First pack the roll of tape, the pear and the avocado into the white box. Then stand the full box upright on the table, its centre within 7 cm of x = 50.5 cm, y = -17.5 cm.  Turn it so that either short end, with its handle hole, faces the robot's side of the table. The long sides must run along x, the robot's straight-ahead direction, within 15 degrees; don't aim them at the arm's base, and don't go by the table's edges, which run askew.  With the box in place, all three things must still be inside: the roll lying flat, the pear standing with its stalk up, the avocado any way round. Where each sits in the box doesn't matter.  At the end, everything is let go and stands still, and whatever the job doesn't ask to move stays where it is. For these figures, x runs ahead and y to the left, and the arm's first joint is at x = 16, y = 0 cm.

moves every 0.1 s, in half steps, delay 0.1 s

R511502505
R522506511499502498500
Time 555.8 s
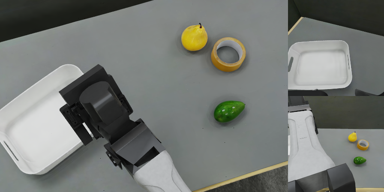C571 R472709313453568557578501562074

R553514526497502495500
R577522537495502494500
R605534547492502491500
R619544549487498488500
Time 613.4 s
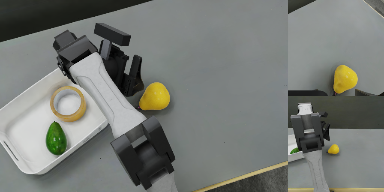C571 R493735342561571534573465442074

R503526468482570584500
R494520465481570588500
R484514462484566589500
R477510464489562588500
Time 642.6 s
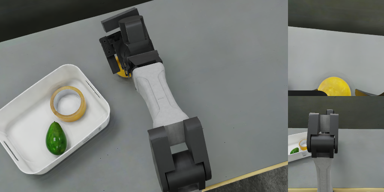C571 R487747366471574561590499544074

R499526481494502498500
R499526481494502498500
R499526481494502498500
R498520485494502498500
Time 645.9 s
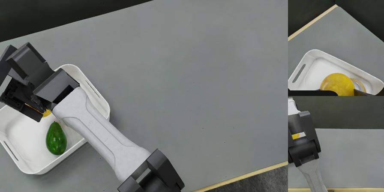C571 R432723323442578522536500593063

R432482463506470508490
R452474478506478508490
R473470492504486507490
R484468499504492507490
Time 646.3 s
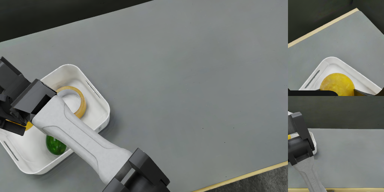C571 R421725316439578513522500598063

R489472503504494507490
R489472501505496506490
R491474502505496506490
R491474502505496506490
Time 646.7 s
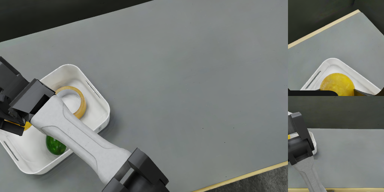C571 R421725316438578513521500598063

R491478502503496505490
R494484498
R496492499
hold
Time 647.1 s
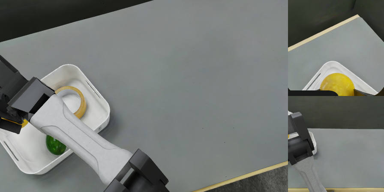C571 R420722316436576513519499598063

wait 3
R500508500
R500516500
R501542498
R504570495
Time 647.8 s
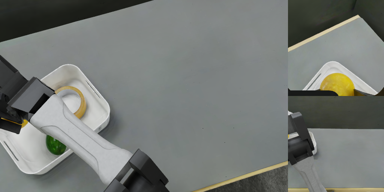C571 R419722317435575514519499598063

R514600489497500495490
R514602489
R510586493
R510576495
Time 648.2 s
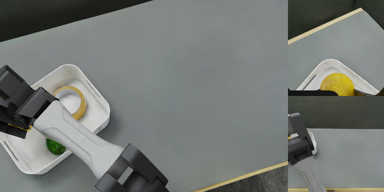C571 R418737317436575513519499598063

R510562495
R512560493495502494490
R512552493495502494490
R512546493497502495490
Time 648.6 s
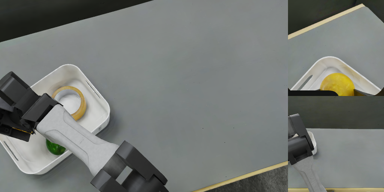C571 R418744317435575514519498598063

R512536493
R512530493
R510524495
R512524495
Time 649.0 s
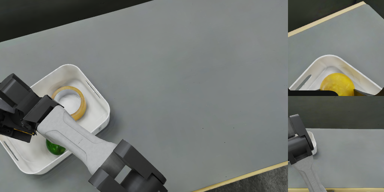C571 R418746317435575514518498598063

R512524495
R512524495
R510520495
R507512498
R504504501
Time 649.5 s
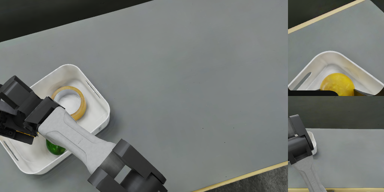C571 R419749316436576513518499598063

hold
hold
hold
hold
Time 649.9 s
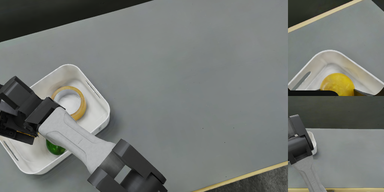C571 R419749316436576513519499598063

hold
hold
R500498500500500500514
R500498500500500500512
R500498500500500500509
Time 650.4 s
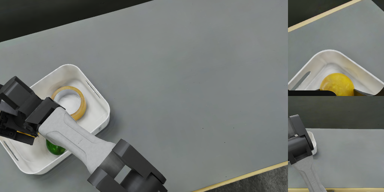C571 R419749316437576513519499598070

hold
R500486500
R500474500
R502438501500498500500
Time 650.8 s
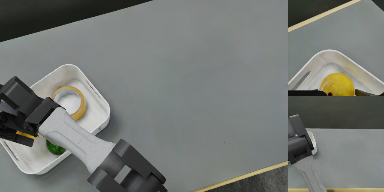C571 R420749316437577513519499598074

R497398503502496501500
R506370502509482498500
R518362497514468496500
R544392484518448487500
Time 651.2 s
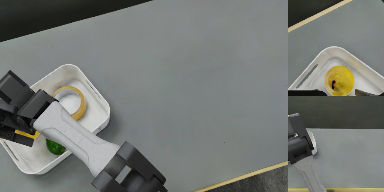C571 R424741313445583507516502599074

R561414478524432482500
R572442473531422480500
R574456474537416482500
R579472473540416483500
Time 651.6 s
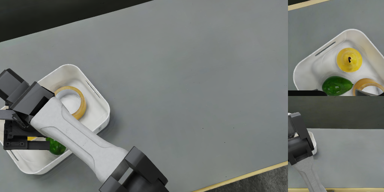C571 R436735307460591495486499599074

R587492467540420478500
R581502472535432481500
R573504480532442484500
R550494492527458493500
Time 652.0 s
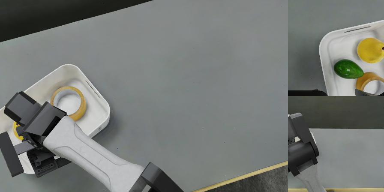C571 R450737299474596495450491586074

R532486497523470498500
R516480503516480503500
R505478504512488503500
R499478504509492505500
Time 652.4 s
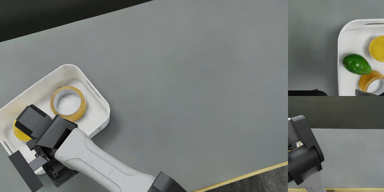C571 R456739298478598499439487578074

R499478504507494506500
R499478502507494506500
R499478502507494506500
R499480502505496506500
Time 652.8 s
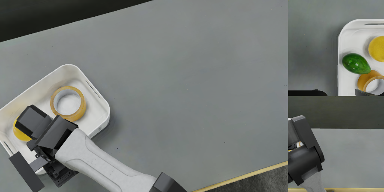C571 R456738298478597500437485576074

R498488501
R498496499
hold
hold
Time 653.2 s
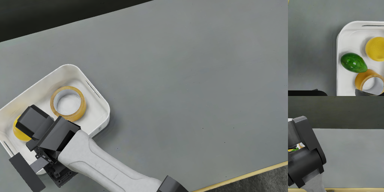C571 R456736298476597502436483575074

R500506500500500500482
R501514502500500500482
R501538502500500500495
R501558502498500499505
R501564504
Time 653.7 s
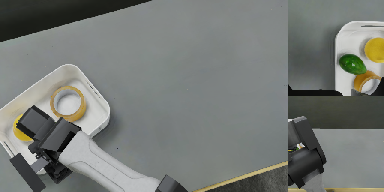C571 R455739299474597503436481575057

R500562506495502496500
R500554506495502494500
R504552501494502492500
R507540498494502492500
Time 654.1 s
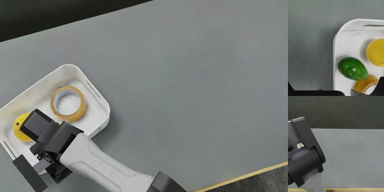C571 R453745300472596504436478574056

R509530498494502492500
R508526500493502494500
R508526500493502494500
R506526500493502494500
R507526498493502494500
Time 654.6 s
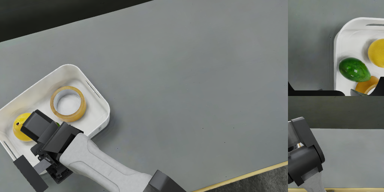C571 R454746300473596504436479574056

R506520500495502494500
R504512499
R504504501
R504502501
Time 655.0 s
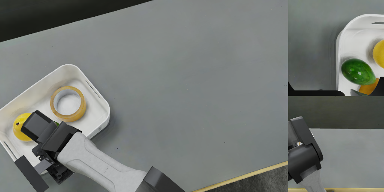C571 R454749300475597502436482574056

hold
hold
hold
hold
R500500500500500500460
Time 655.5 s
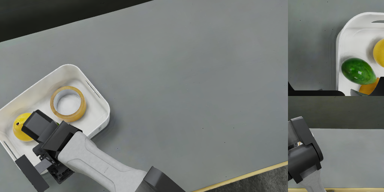C571 R454749300475597502436482575056

R500500500500500500460
R500500500500500500460
R500500500500500500481
hold
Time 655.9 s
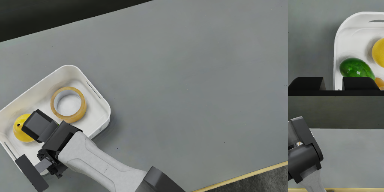C571 R454749300475597502437482575003

hold
R500498500
hold
R500492500
R500488500
R502468501500502500497
R502448501
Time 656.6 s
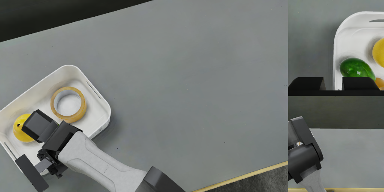C571 R455749300476597501436483575003

R505436506503516503497
R499424516509530511498
R508428521511548514498
R520428525513564514498
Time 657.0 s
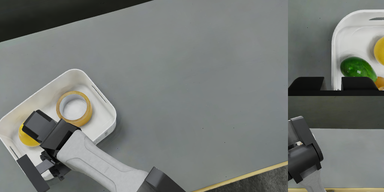C571 R459747297482598497440491580002

R532430532515578513498
R537436536517586513498
R541442543518588511498
R545448546518588509498
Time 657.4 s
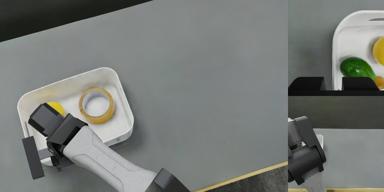C571 R464745299482598503471492595003

R545452553519588508498
R543452559519588506498
R545452567519588506497
R543452575522588504497
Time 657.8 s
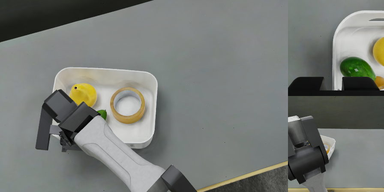C571 R473744304487599509513492599003

R542454585522584502497
R543458590520582502497
R544466586519574499497
R543472581517568499497
